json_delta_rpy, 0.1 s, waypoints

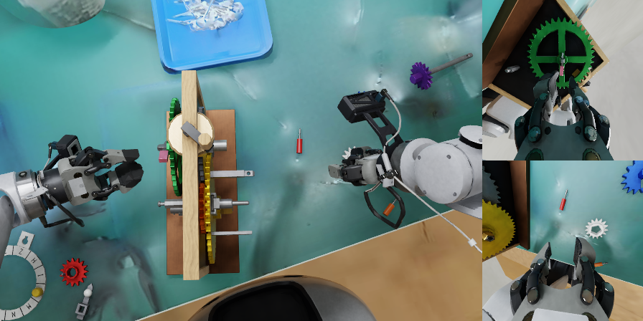R 317 -206 100, 28 39 -88, 3 -92 -40, 44. L 421 130 150, 6 -97 -22, 69 -12 72, 17. Camera 233 5 946, 17 -5 -98, -30 -96 0

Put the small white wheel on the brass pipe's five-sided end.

{"right": {"position": {"x": 6.5, "y": -37.1, "z": -18.2}, "rotation": {"roll": -16.8, "pitch": 0.6, "yaw": 2.4}, "grip": 0.37}, "left": {"position": {"x": 0.2, "y": 0.2, "z": 0.0}, "rotation": {"roll": 0.2, "pitch": 0.0, "yaw": 0.2}}}
